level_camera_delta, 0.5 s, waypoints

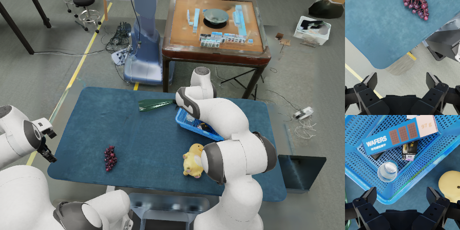R 149 983 666, 0 100 0, 36 -1 -93, 85. L -543 886 357, 1 100 -3, 73 -3 -69, 85. Camera 1194, 2 84 55, 100 -2 0

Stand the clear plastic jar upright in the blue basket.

done
